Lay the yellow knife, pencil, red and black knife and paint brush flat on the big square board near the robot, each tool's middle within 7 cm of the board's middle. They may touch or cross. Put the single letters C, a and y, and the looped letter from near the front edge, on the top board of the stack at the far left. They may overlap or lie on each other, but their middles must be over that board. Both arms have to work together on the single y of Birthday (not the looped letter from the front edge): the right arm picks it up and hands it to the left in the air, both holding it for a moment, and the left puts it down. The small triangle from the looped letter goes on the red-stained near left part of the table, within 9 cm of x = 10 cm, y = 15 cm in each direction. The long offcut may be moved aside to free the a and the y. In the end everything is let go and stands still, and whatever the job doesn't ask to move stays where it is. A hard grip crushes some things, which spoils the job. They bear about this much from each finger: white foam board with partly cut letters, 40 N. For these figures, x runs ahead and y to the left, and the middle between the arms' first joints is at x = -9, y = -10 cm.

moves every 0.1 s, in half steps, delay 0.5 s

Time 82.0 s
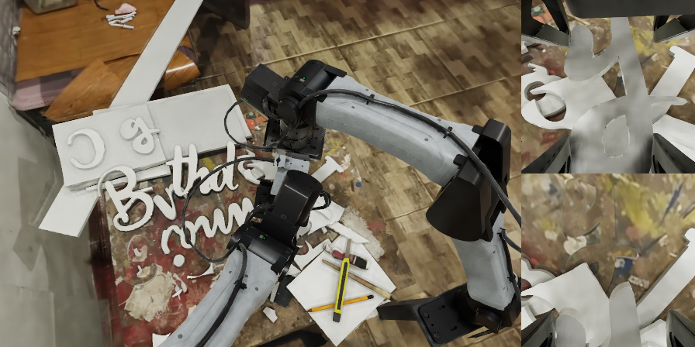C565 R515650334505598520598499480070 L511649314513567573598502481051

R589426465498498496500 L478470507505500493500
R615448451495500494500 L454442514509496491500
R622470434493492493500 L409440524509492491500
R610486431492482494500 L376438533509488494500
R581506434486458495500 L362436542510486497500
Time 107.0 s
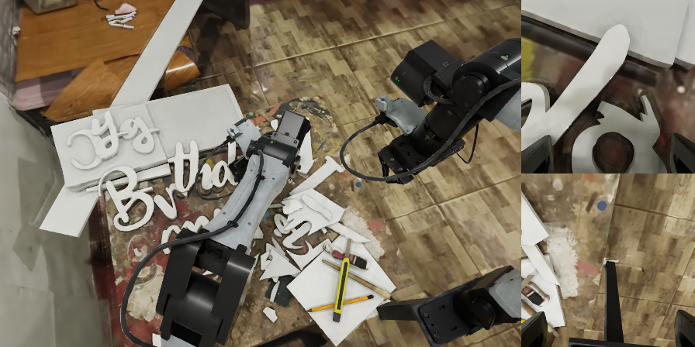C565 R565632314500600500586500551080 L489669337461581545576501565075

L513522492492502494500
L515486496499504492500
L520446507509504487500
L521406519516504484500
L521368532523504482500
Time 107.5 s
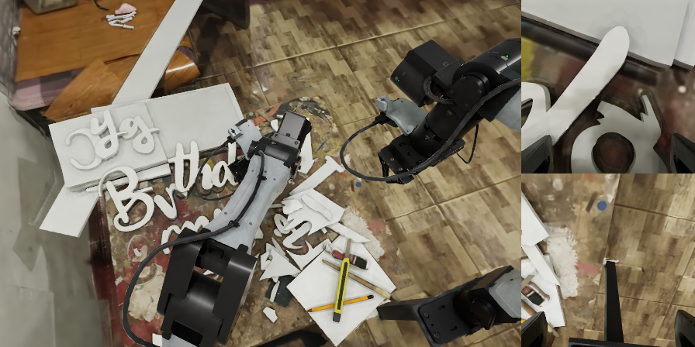C565 R565632314500600500586500551080 L489669337460580545576502565075

L522400521512500486500
L519436511505496493500
L518466495500492500500
L521500481496490502500
L516496487502492501500
L510470507510494500500
L501452516513496499500
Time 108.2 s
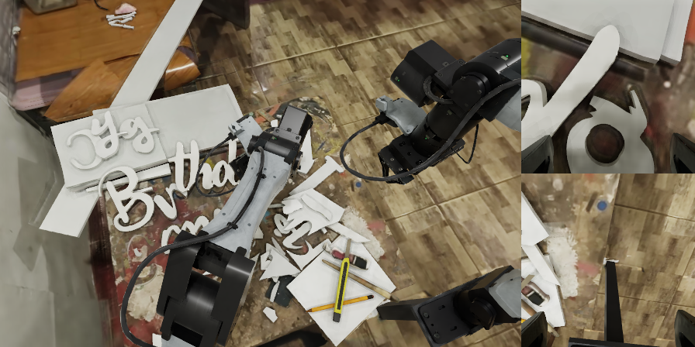C565 R565632314500600500586500551080 L491665337464583544577500564075

L498450516513496499500
L497450518513496499500
L497450518513498499500
L497450518512498501500
L496450517512498501500
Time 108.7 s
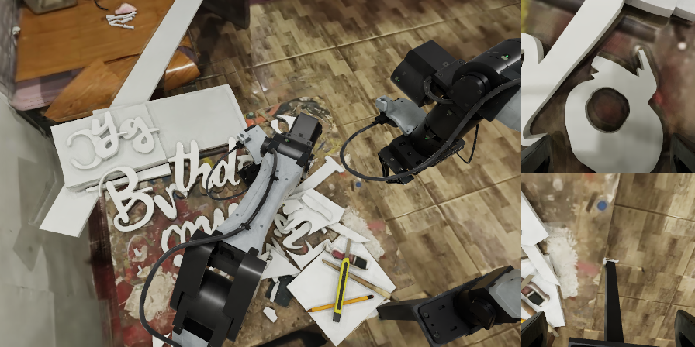C565 R565632314500600500586500551080 L494670332462585536575505566075

L497450518512498501500
L497450518512498501500
L496450519512498501500
L496450519513498499500
L498450520514498500500
L499450519513498499500
L497450518512498501500
L496450517512498501500
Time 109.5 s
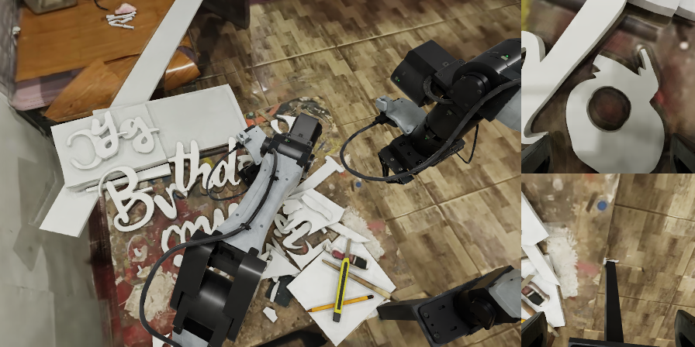C565 R565632314500600500586500551080 L494670332462585536575505566075

L496450519513498499500
L496450519513498499500
L497450518512498501500
L497450518512498501500
L499450519513498499500
L498450520514498500500
L499450519513498499500
L496450517512498501500
L496450517512498501500
L491454523513496499500
L485458528516496499500
L485462528514496498500
L482468526511496498500
L477474518509496501500
L478480517507496500500
L480488511506496502500
L481490509506496502500
L480490508503496502500
L480488508
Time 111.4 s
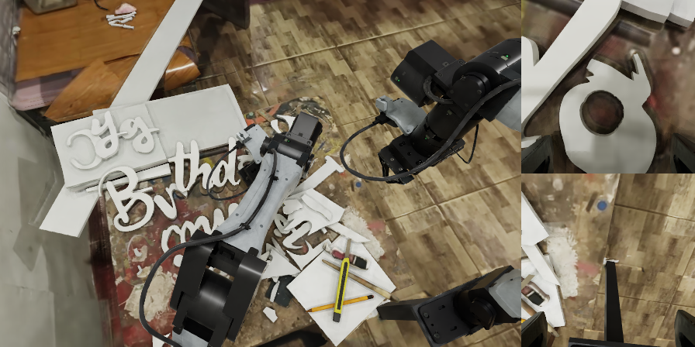C565 R565632314500600500586500551080 L494670334463585538574503567075

L480488508
L481488506
L481486506
L481488506
L480486508
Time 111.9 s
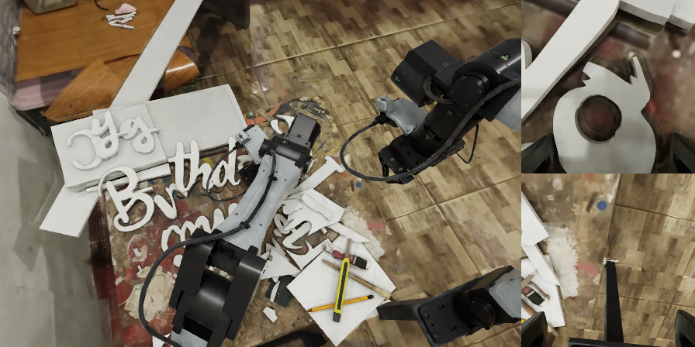C565 R565632314500600500586500551080 L494672334463584539574501567075

L481488506
L480488508
L481486506
L481486506
L481488506
L481488506
L480486508
L481488506
L481486506
L481488506
L481488506
L481486506
L481486506
L481488506
L481486506
L481486506
L481488506
L481486506
L480486508
L480486508
L480486508503496502495
L480486508503496502495
L481488506503498502492
L479488505502498504492
L479486502500498503492
L479486502500498503492
L479486502500498503492
L480486501499498502492
L480486501499498502492
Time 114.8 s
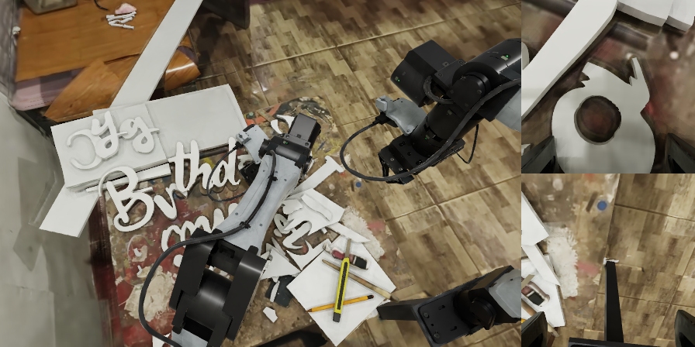C565 R565632314500600500586500551080 L494672335463584540574500567066

L482486502499498502495
L480486503500498503495
L482486505502498501506
L480486503
L484448506506498499500
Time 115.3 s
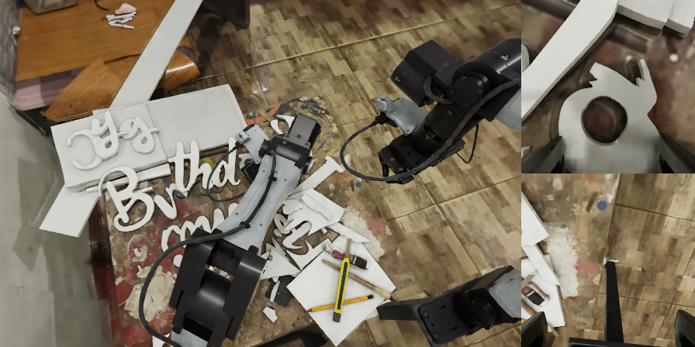C565 R565632314500600500586500551080 L494672335463584540574500567058

L486410512515498496500
L493364527524498490500
L500318542534498487500
L488284538532498489500
L477260533530496492500
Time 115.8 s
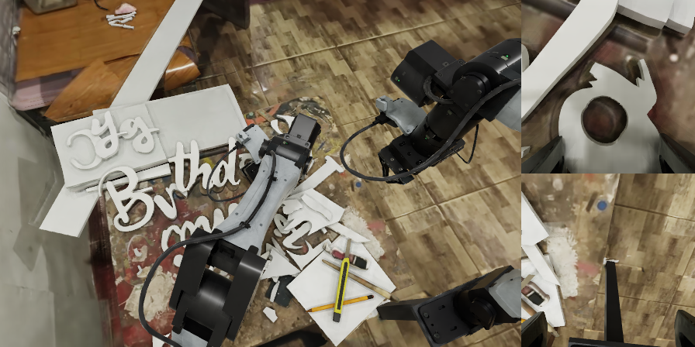C565 R565632314500600500586500551080 L494672335463584540574500567058

L416296512518508498500
L364344502512520501500
L320394491504528505500
L311416494501534508500
L327424495501540508500
L341424496503546507500
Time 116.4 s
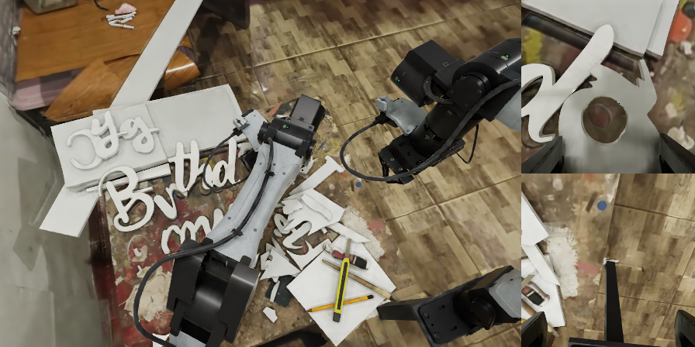C565 R565632314500600500586500551080 L494656336465584542574498567058

L346418499505548506500
L345412501508548506500
L344428510508548506500
L345446518505550506500
L345440522510550507500
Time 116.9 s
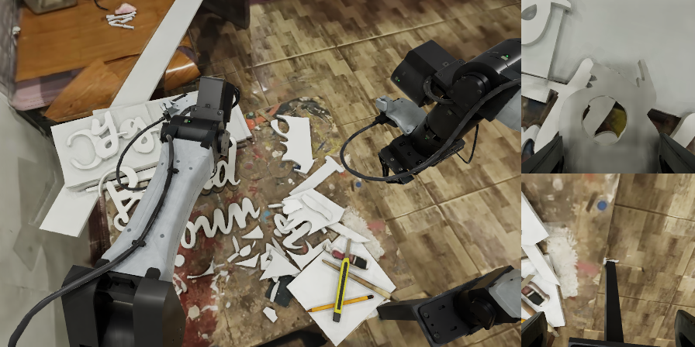C565 R565632314500600500586500551080 L459648336470585544581499558058

L345438525510550507500
L345446518510552507500
L346446521514554508500
L389486519513542506500
L431528518511530505500
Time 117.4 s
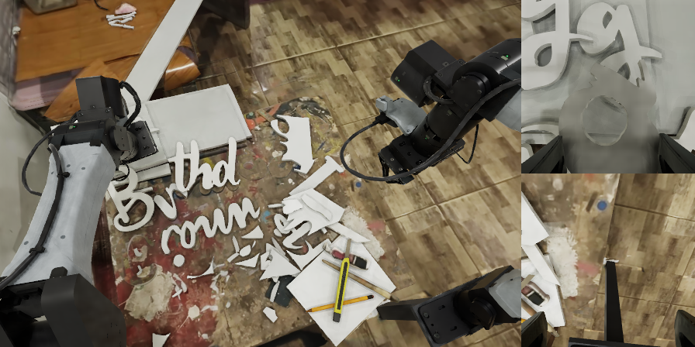C565 R565632314500600500586500551080 L425647335481587545592499539058

L477530515509522504500
L496512519511516505500
L500500510509510504500
L499498504508506503500
L499484504507506505500
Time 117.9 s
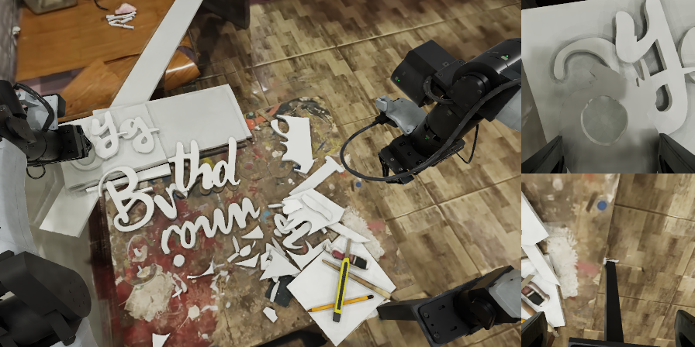C565 R565632314500600500586500551080 L394652336493589546598498519058

L500470503505504503500
L500468500505504503500
L498468499505504503500
L498470499505504503500
L500468500505504503500
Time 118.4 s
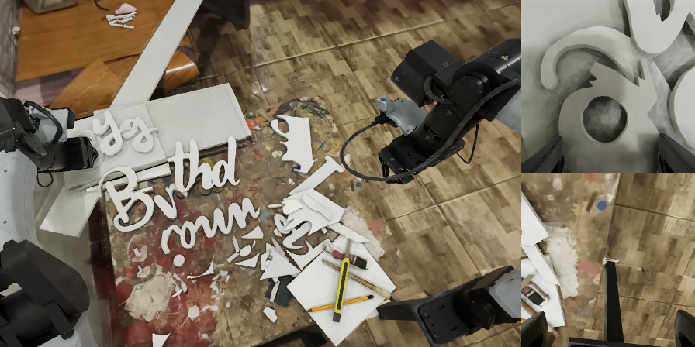C565 R565632314500600500586500551080 L392662338496588548599498513058

L500468500505504503500
L498468499505504503500
L498468499505504503500
L501468498503504502500
L501468498503504502500
L500468500505504503500
L500468500505504503500
L501468498503504502500
L500468497
L498468499505504503500
L500468500505504503500
L501468498503504502500
L501468498503504502500
L500468500505504503500
L500468500505504503500
L501468498503504502500
L501468498
L498468499505504503500
L498468499505504503500
L501468498503504502514
L501468498503504502511
L500468500505504503506
L500468500505504503500
L501468498
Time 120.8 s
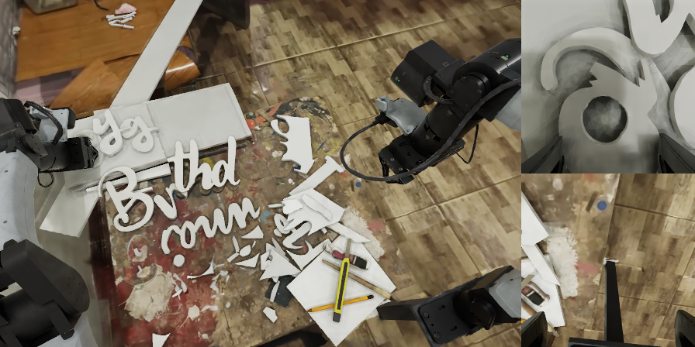C565 R565632314500600500586500551080 L392662338496587548599498512058

L500468497
L497424500511504508500
L498378503518504513500
L492314514531504519500
L484250526543502526500
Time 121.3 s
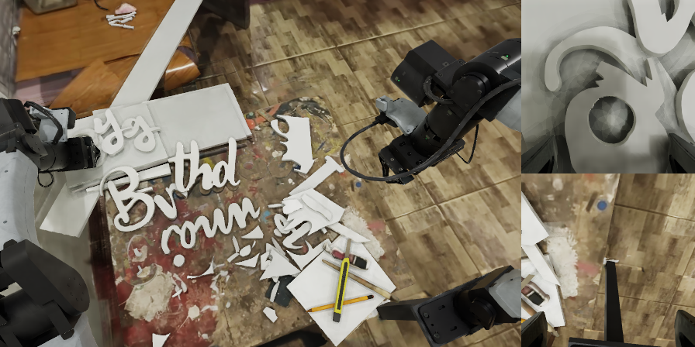C565 R565632314500600500586500551080 L392663338496587549599498512070

L504296471527494517500
L529362410509488504500
L538400370512478504500
L528414373526470511500
L520416375530466514500
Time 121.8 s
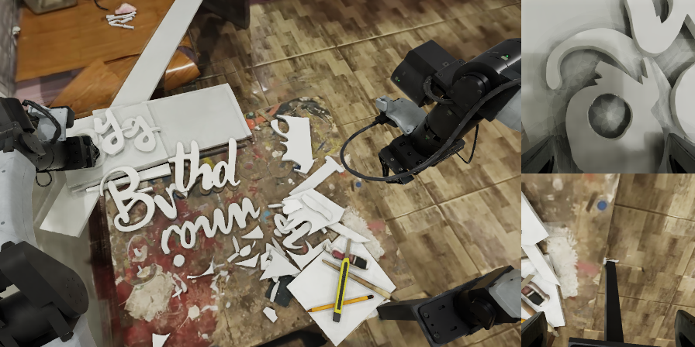C565 R565632314500600500586500551080 L393659338496587550599498512070

L514410376526464511500
L501438405517468507500
L492472431509474504500
L483478461507482505500
L482468477505488506500
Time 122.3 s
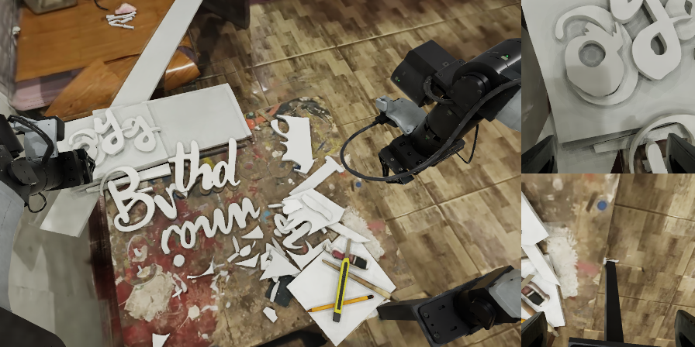C565 R565632314500600500586500551080 L402646318488582556598499521070

L476442493512490511500
L478438497512492511500
L478438497513494509500
L480438498513494509500
L480438498513494509500
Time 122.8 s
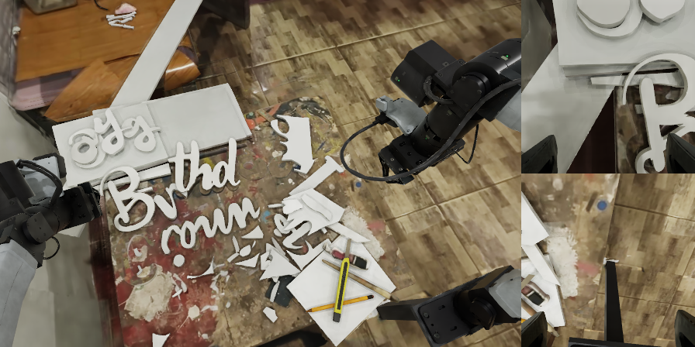C565 R565632314500600500586500551080 L406649305483582555595498532070

L480438498512494511500
L480438498512494511500
L480438498512496511500
L480438498513496509500
L480438498513496509500
L481438496512496511500
L480438498512496511500
L480438498512496511500
L481438499512496511500
L481438499512496511500
L480438498512496511500
L482438497513496509500
L481438499513496509500
L482438497512496511500
L480438498512496511500
L480438498512496511500
L481438499512496511500
L480438498512496511500
L481438499512496511500
L482438497513496509500
L482438497513496509500
L482438497513496509500
L480438498512496511500
L480438498512496511500
L484444498512496511500
L486448500510496510500
L486450500510496507500
L487452498510498507500
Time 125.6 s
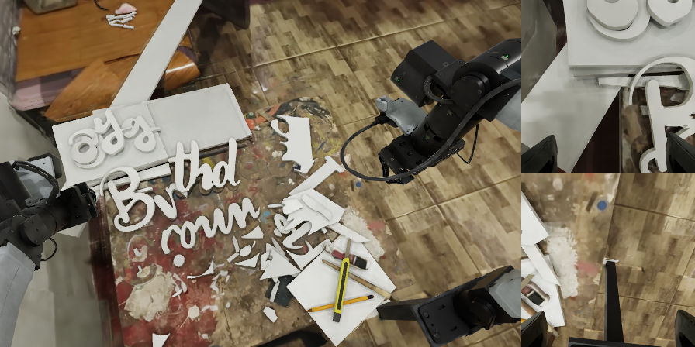C565 R565632314500600500586500551080 L404647304481581556594498534070

done
